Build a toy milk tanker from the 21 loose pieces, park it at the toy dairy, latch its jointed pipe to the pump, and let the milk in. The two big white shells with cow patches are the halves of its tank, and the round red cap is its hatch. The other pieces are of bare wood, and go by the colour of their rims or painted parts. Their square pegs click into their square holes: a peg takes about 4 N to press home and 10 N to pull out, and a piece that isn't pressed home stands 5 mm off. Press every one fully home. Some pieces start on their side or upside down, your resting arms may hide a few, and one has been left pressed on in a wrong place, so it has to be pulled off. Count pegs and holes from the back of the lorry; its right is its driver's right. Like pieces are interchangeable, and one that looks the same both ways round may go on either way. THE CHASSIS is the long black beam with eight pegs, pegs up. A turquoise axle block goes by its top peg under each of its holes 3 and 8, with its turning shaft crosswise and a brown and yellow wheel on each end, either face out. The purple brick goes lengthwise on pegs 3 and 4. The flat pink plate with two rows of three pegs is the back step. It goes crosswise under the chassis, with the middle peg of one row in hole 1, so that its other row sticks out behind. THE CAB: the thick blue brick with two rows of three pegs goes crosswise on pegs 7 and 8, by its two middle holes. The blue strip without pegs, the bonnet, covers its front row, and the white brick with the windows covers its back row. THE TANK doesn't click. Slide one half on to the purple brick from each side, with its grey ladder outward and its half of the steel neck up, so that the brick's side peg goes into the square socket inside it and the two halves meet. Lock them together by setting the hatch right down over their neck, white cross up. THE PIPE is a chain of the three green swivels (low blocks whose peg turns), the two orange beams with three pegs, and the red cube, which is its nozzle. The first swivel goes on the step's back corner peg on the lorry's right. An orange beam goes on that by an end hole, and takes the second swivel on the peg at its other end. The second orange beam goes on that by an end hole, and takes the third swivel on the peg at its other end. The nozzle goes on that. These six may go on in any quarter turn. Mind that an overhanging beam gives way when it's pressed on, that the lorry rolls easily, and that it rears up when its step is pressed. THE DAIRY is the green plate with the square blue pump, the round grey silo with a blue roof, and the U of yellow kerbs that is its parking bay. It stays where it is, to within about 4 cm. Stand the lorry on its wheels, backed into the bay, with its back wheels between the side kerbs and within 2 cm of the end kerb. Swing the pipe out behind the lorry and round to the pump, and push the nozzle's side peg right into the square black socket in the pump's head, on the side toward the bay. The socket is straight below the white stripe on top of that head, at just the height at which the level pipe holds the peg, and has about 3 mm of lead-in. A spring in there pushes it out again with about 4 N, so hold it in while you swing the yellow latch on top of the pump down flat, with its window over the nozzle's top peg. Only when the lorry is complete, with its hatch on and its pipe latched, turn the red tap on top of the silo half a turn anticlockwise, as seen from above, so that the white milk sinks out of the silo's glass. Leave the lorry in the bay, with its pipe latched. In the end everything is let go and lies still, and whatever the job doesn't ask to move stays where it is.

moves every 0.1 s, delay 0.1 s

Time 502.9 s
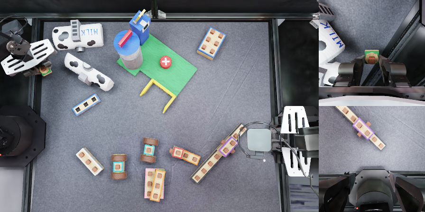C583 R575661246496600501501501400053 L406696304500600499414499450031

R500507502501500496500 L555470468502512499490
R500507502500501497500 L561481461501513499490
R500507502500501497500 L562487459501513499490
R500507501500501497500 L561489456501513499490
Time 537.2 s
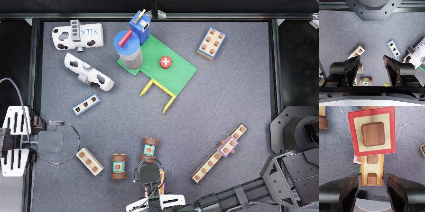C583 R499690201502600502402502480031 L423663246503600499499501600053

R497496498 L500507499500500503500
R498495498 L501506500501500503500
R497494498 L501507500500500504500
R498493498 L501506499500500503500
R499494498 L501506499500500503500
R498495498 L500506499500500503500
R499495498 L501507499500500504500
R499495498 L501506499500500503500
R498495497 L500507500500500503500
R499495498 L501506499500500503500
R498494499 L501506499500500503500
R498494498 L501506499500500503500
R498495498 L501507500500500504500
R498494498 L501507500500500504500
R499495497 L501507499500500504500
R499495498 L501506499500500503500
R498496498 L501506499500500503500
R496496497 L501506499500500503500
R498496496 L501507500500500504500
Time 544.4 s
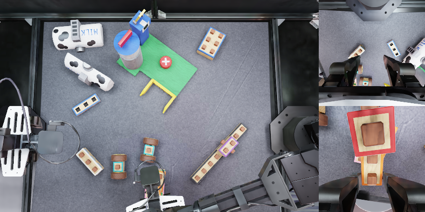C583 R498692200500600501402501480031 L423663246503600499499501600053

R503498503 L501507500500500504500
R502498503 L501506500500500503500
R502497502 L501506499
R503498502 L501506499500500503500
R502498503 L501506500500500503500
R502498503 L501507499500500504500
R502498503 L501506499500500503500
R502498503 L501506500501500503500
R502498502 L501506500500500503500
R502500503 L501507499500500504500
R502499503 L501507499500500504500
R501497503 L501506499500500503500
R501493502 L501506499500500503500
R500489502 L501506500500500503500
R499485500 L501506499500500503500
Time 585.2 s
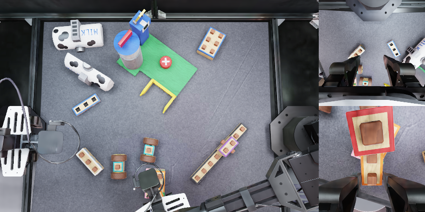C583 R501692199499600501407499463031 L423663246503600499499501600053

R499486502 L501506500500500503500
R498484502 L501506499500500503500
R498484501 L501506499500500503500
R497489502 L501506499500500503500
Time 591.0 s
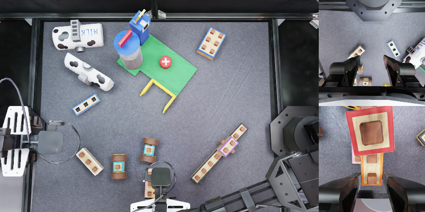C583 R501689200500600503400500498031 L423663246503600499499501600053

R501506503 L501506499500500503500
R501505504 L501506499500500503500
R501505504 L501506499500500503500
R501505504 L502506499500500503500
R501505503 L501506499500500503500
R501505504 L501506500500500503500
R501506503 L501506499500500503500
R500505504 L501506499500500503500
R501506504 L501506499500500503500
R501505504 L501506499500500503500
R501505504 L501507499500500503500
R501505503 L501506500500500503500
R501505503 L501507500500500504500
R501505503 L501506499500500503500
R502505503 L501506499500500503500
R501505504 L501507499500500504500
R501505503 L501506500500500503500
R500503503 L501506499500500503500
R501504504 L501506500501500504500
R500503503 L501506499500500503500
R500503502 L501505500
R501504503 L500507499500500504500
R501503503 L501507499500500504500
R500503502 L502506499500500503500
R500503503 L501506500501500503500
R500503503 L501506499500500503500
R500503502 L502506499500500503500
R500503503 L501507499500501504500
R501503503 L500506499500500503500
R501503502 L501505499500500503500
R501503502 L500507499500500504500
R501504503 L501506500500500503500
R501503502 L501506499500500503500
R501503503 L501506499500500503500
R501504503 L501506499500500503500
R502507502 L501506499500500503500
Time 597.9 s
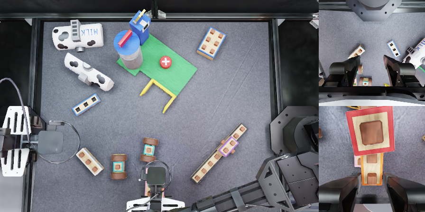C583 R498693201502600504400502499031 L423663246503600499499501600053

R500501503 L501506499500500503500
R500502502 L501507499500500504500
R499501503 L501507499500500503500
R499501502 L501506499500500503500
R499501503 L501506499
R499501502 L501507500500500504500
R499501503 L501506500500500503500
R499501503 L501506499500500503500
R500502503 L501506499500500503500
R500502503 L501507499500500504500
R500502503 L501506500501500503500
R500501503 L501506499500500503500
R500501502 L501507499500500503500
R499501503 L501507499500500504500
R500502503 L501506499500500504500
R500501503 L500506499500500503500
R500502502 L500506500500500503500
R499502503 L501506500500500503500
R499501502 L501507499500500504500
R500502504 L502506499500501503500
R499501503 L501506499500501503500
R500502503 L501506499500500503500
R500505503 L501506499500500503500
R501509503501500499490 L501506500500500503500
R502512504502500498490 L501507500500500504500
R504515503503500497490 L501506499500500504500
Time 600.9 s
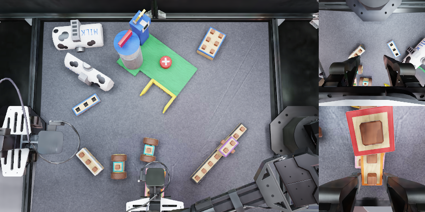C583 R497695201501600506400501498031 L423663246503600499499501600053

R506515505502501496490 L501506499500500503500
R506515505502501496490 L501507499500500504500
R505514506502501496490 L501506500501500503500
R505514504501501497490 L501506499
R504510504501501497490 L501506499500500503500
R503505504501501497490 L502506499500500503500
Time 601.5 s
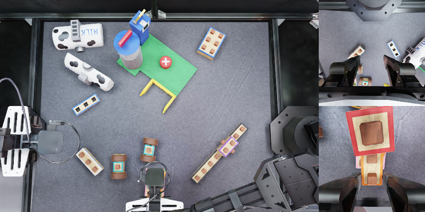C583 R497695201501600506400501498031 L423663246503600499498501600053

R503503503500501497490 L502506499500501503500
R502501503500501497490 L501506499500501503500
R501501503 L502506499500500503500
R501502503 L501506499500500503500
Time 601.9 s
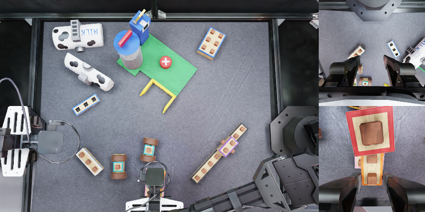C583 R498695201503600506400503499031 L423663246503600499499501600053

R500502503 L501506499500500503500
R500501503 L501506499500501503500
R500502504 L501507499500500504500
R500503503 L501506499500500503500
R500502504 L502506499500500503500
R500503503 L501506499
R500502503 L501506499500500503500
R501502503 L501506499500500503500
R500502503 L501506499500501503500
R500502504 L501507499500500503500
R500502502 L501507499500500503500
R501503503 L502506499500500503500
R500501503 L501507499500501504500
R500502503 L501506499500500504500
R500499501 L500507499500500504500
R501498499 L501506499500500503500
R500497499 L501506499500500503500
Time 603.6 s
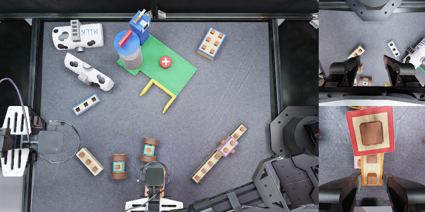C583 R498694201504600506400504499031 L423663246503600499499501600053

R500498500 L501506499500500503500
R499498500 L501506499500500503500
L501506499500501503500
R499498500 L500507499500501504500
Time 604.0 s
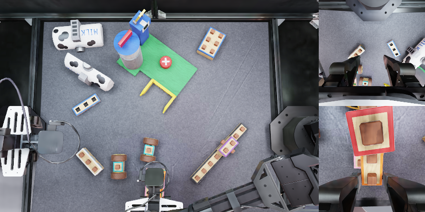C583 R498694201504600506400504499031 L423663246503600499499501600053

R499498500 L500507499500500504500
R500498499 L501506499500500503500
L501506500500500503500
L501506499500500503500
L501507500500500504500
L501506499500501503500
L501506499500500503500
L501506499500501503500
L501507499500500504500
L501507500500500504500
L501506499500500503500
L501506499500500503500
L501506499500500503500
R505497500498501501490 L501506499500500503500
R510495499495502502490 L501506500501500504500
R515495499496503502490 L501507500500500504500
R516496501498505501490 L501506500500500503500
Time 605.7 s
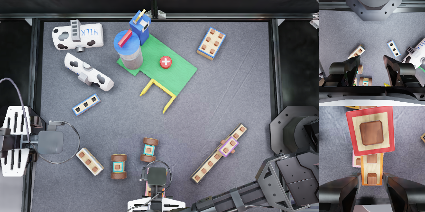C583 R500694201503600504400503501031 L423663246503600499499501600053

R514497500499504501490 L500506499500500503500
R511499499 L501506499500500503500
R509498499499502500490 L501506500500500504500
R510499499 L501506499500500503500
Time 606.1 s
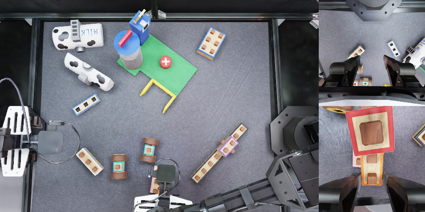C583 R504693202503600503400502506031 L423663246503600499499501600053

R510498498499502500490 L501506499500500503500
R511497499499502501490 L501506499500500503500
R510498497 L501506499500500503500
R507499497 L501506499500500503500
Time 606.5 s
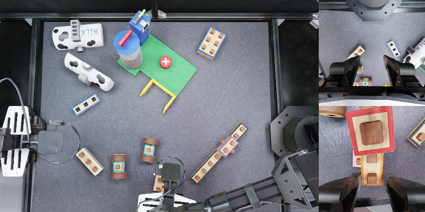C583 R506693203502600503400502509031 L423663246503600499499501600053

R505500496 L501507499500500504500
R504500496 L501506499500500503500
R504499496 L501506499500500503500
R504499495 L501506499500500503500
R503499495 L501506499500500503500
R503500497 L501506500500500503500
R504500496 L501507499500500504500
R504500495 L501506499500500503500
R503500496 L501506499500500503500
R503499496 L501506500500500503500
R503498495 L501506499500500503500
R504499496 L501506500500500503500
R504499495499495500490 L501506499500500504500
R506499494499490500490 L501507500500500504500
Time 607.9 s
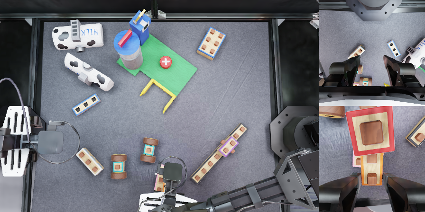C583 R507693203502600503400502509031 L423663246503600499499501600053

R506499492499486500490 L501506499500500503500
R506499492499485500490 L501506500500500503500
R507500492499484499490 L501506500501500503500
R506499493500484500490 L501506500500500503500
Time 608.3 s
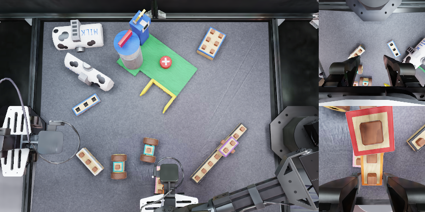C583 R507693202502600503400502492031 L423663246503600499499501600053

R506501493500488500490 L501506499500500503500
R505502495499493500490 L502506499500500503500
R504502496499497500490 L501506499500500503500
R503501496 L501506499500500503500
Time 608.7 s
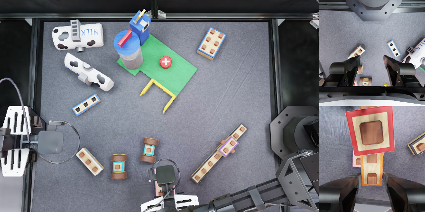C583 R508694201502600503402502483031 L423663246503600499499501600053

R503500496 L501506499500500503500
R503500496 L501506499500500503500
R504501497 L501506499500500503500
R504500496 L501507499500500504500
R503500496 L501506499500500503500
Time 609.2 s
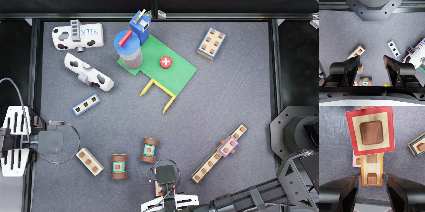C583 R508694201502600503402502483031 L423663246503600499499501600053

R503500496 L500507500500500504500
R504500496 L501507499500500504500
R502500497 L501506499500500503500
R503499497 L501506499500500503500
R503501497 L501506500500500503500
R503501497 L501506499500500503500
R502500498 L501506500500500503500
R503500497 L501506499500500503500
R502499497 L502506499500500503500
R502499497 L501506499500500503500
R502500497 L501506500500500503500
R501499497 L502506500500500503500
R502500497 L501506499500500504500
R502500497 L501506500501500503500
R502499497 L501505499500500503500
R502499497 L501506499500500503500
R502501498 L502506500500500503500
R503500498 L501506499500500503500
R501499498 L501506499500500503500
R502500497 L501507499500500504500
R502499497 L501506499500500503500
R501500498 L501506500500500503500
R501499498 L501506500500500503500
R502500497 L501506499500500503500
R502500498 L501506499500500503500
R501499498 L501506499500500503500
L501507499500500503500
L501507500500500504500
L501507500500500504500
R501500498 L501506499500500503500
L501506499
L501506500501500504500
L501506499500500503500
L500507499500500504500
L500507499500500504500
R504500500500505500490 L501506499500500503500
R509501502500510500490 L501505499500500503500
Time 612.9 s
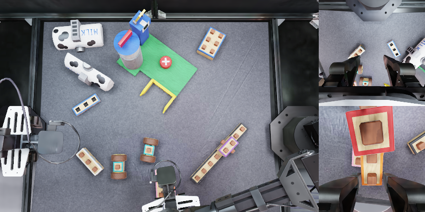C583 R509694201502600503402502482031 L423663246503600499499501600053

R508501500500508500490 L501506500500500503500
R507502501500507500490 L501506500500500503500
R507501502500509500490 L501506499500500503500
R508502503501510500490 L501506499500500503500
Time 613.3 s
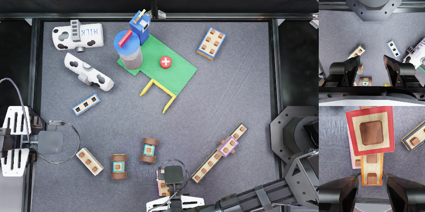C583 R512694201502600502400502494031 L423663246503600499499501600053

R509501502500509500490 L501507499500500504500
R508501503500509500490 L501506499500500503500
R508502504500509499490 L502506499500500503500
R505501503501506499490 L501506499500500503500
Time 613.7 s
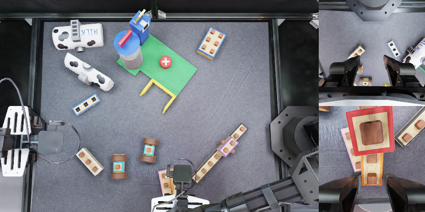C583 R515694202502600502400502503031 L423663246503600499499501600053

R501501503501503500490 L501506500500500503500
R501502502 L502506500500500503500
L501506499500500503500
R500501502 L501506500501500503500
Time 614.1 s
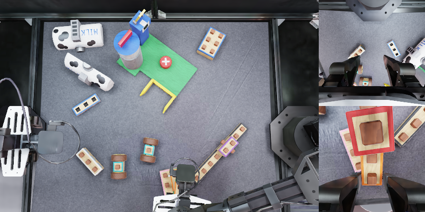C583 R516694202502600502400502506031 L423663246503600499499501600053

L501506499500500503500
R500502501 L501507499500501503500
R500502501 L501507499500500504500
R500502502 L501506499500500503500
R499501501 L501506499500500503500
R500502501 L501506500500500504500
R499502502 L501506499500500503500
L501506499500500503500
R496500501500502500490 L501506499500500503500
R491497501500504500490 L501506500500500503500
R487498500500506500490 L501507499500500504500
R482500501501508500490 L501506499500500503500
R480505502501508499490 L501506500500500503500
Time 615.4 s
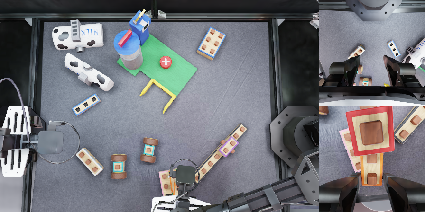C583 R513692201501600501401501511031 L423663246503600499499501600053

R479505502501508499490 L502506500501500503500
R478506503501509499490 L501506499500500503500
R480505503501508499490 L501506499500500503500
R485505503500506499490 L502506499500500503500
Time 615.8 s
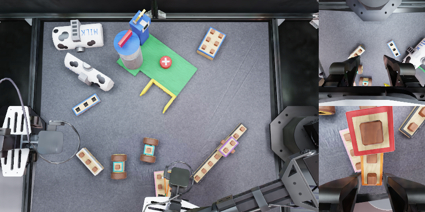C583 R508692200502600502402502519031 L423663246503600499499501600053

R486505503500505500490 L501506499500500503500
R487506504501505499490 L501506499500500503500
R487506504501505499490 L501506499500500503500
R489505505501505500490 L501506499500500503500
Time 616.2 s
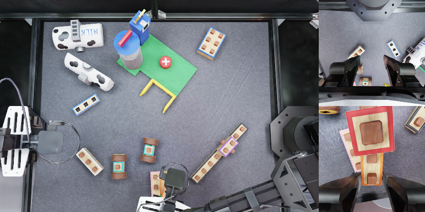C583 R505692199502600501403502522031 L423663246503600499499501600053

R493507505501504500490 L501506499500500503500
R494509504 L501507499500500504500
R494510504 L501507500500500504500
R496512504 L501506500500500503500
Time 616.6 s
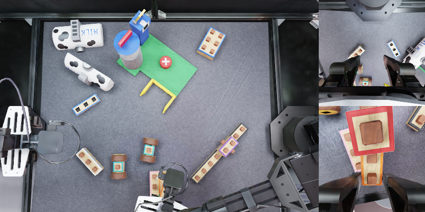C583 R504693199502600501403502524031 L423663246503600499499501600053

R496509505 L500506499500500503500
R496508505 L501506500501500503500
R498508506 L501506499500500503500
R497508506 L501506499500500503500
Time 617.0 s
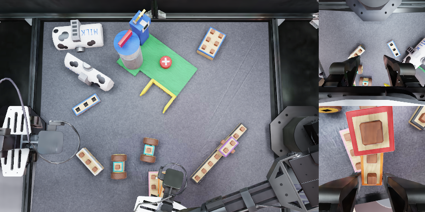C583 R503694199501600501403501524031 L423663246503600499499501600053

R497506506 L501506499500500503500
R497506506 L501507499500501504500
R497508506 L501506499500500504500
R497508506 L501507499500500504500
R497506506 L501505500
R497507507 L502506500
R497507506 L502506500501500503500
R496506505 L501505499
R497507506 L501506499500500503500
R497507506 L501506499
R497508506 L501506499500500503500
R497510506 L501507499500500504500
R497511505 L501507499500500503500
R497511506 L501506499500500503500
R499512506 L501505499
R499511506 L501506499500500503500
R500511506 L501506500500500503500
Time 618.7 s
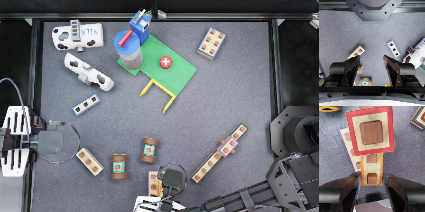C583 R503694199501600501403500524031 L423663246503600499499501600053

R499510507 L501507499500501503500
R503511508501499498490 L501506500500500503500
R506511507501498498490 L501506499500500504500
R508510507501496498490 L501507499500500504500
R509510508502496498490 L501506499500501503500
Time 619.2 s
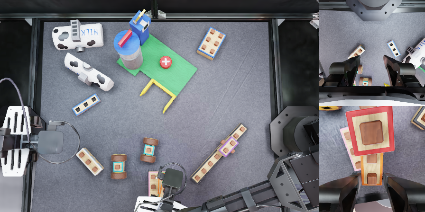C583 R504694199500600500402500521031 L423663246503600499499501600053

R509509508502496497490 L500506499500501503500
R509510510502496497490 L501506499500500503500
R509509509502496498490 L501506499500500503500
R510510510502496498490 L501506500500500503500
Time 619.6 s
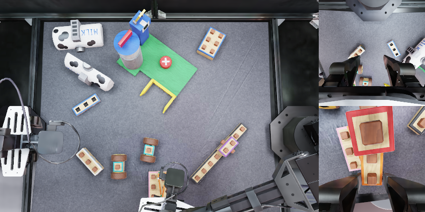C583 R507694199500600500401500515031 L423663246503600499499501600053

R508509510502496498490 L501506499500501503500
R507509511502496498490 L501506500500500503500
R506510510502498498490 L501506499500500503500
R503509508 L502506499500500503500
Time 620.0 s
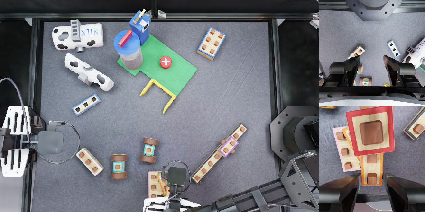C583 R509694200501600501400501509031 L423663246503600499499501600053

R501509510 L501506499500500504500
R500509508 L501506499500500503500
R501509508 L501507500500500504500
R500509508 L501506499500500503500
R500510508 L501506499500500503500
R500510509 L501505499
R501509509 L502506500501500503500
R500509508 L501506499500500503500
R500508508 L501506499500500503500
R500508508 L501506499500500503500
R500510509 L501507499500500504500
R499508508 L501507499500500503500
R500509508 L501506500500500503500
R500508508 L502506500
R499508508 L501506499500500503500
R500508507 L501506499500501503500
R500508508 L501506499500500503500
R499508507 L501507500500500504500
R499508508 L500507499500501504500
R500509507 L501506499500500503500
R499508508 L501506499500500503500
R499508508 L501506499500500503500
R500509508 L501506499500500504500
R499508507 L501506500500500504500
R499508508 L500507499500500504500
R500508508 L501506500501500503500
R499508507 L501505499
R500509508 L502506499500500503500
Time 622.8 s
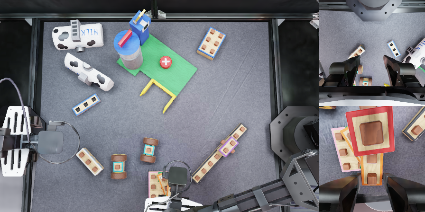C583 R510694200501600501400500509031 L423663246503600499498501600053

R500509508 L501506499500501503500
R499508508 L502506499500501503500
R500508508501501499523 L502506500
R500508508501501499523 L501506499500500503500
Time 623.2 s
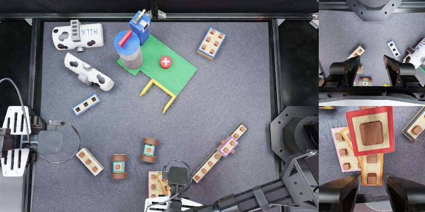C583 R510695200501600501400501509034 L423663246503600500499501600053

R500508507501501498519 L501506499500500503500
R499504502 L501506499
R499503500 L501506500500500503500
R500503499 L501506499500500503500
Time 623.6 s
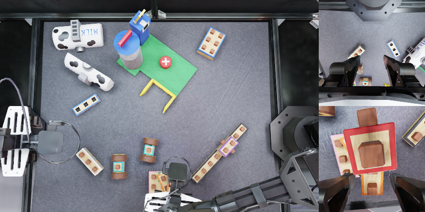C583 R510696203502600502401501510052 L423663246503600499499501600053

R499501498 L501506499500500504500
R499501498 L501507499500500504500
L502506500500500503500
R498486498 L501506499500500503500
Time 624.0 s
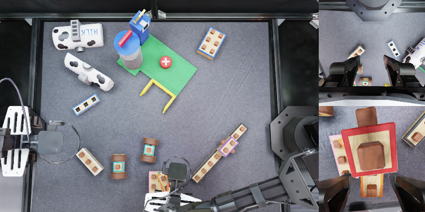C583 R510697203502600502401502510052 L423663246503600500499501600053

R499474498 L501506499
R498458499 L501507499500500504500
R497443497 L501506499500500503500
R497437497 L502506499
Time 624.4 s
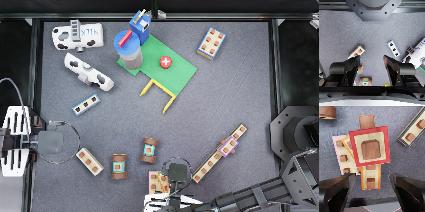C583 R510690203505600503401504510052 L423663246503600500499501600053

R497434497 L501506500500500503500
R501435499499498502500 L502506500500500503500
R503435500499495502500 L501506499500500503500
R516446513498477502500 L501506499500500503500
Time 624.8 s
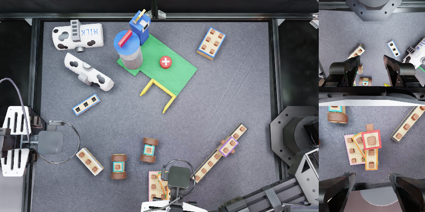C583 R510668204504600503400504508052 L423663246503600499499501600053

R529458527498460501500 L501506499500500503500
R539472538497450501500 L501506500500500503500
R543485545498447500500 L502506500500500503500
R545491545498445500500 L501506500500500504500
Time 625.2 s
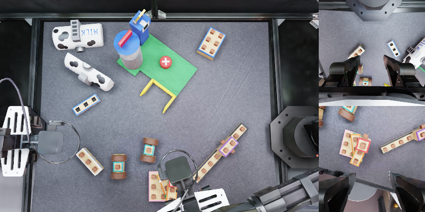C583 R522657214502600503414504449052 L423663246503600499499501600053

R548494543498444500500 L501505499500500503500
R549497541498444501500 L501506499500500503500
R549500540498445500500 L501506500500500503500
R549502539499445500500 L501506500501500503500
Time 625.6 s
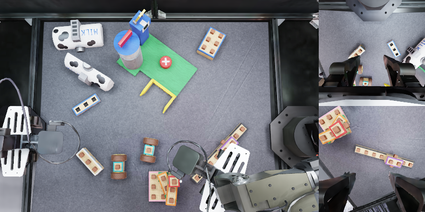C583 R539655229500600502473502404052 L423663246503600499499501600053

R550503538499445500500 L501507500500500504500
R550506536499445500500 L501506499500500503500
R550508535499445499500 L501506500500500503500
R543521529499453499500 L501506499500500503500
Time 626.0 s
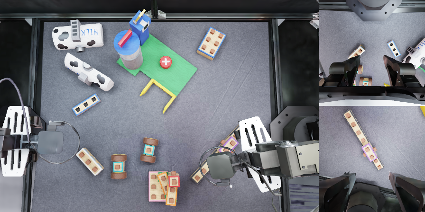C583 R558656243498600502546503411052 L423663246503600499499501600053

R537535523499462499500 L501506500500500503500
R522551512499478498500 L501506499500500503500
R509559503499493499500 L501506499500500503500
R502562499 L501506499500500503500
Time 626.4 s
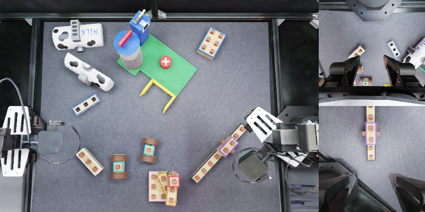C583 R567670249497600502573503431052 L423663246503600499499501600053

R501563498 L501506499500500503500
R501558499 L501506500500500503500
R502552499 L501507500500500504500
R502541499 L501507499500500504500
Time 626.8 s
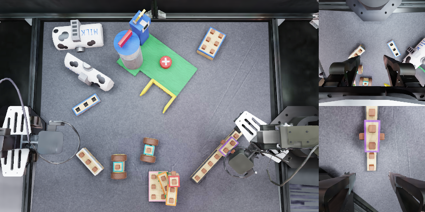C583 R567690249497600501573503432053 L423663246503600499499501600053

R502534499 L501506499500500503500
R502522500 L501506500501500503500
R502512500 L501506500500500503500
R503507499 L501506499500500504500
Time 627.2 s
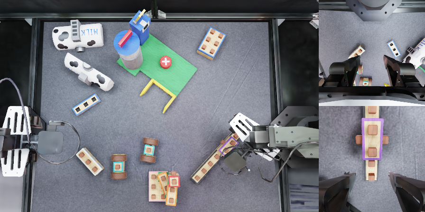C583 R567697249497600501573503432053 L423663246503600499499501600053

R503505500 L502506500500500503500
R503505500 L501506499500500503500
R503505499 L501506500500500503500
R502505499 L501506499500500503500
R503505500 L501506499500500504500
R503505499 L501506499500500503500
R503505499 L501506499500500503500
R503505500 L501506499500500503500
R502504499 L501507500500500503500
R502504499 L502506500500500503500
R503505500 L501507499500500504500
R502504499 L501506499500500503500
R503510501 L501506499500500503500
R504516501 L501506499500500503500
R505521502499501497500 L501506500500500503500
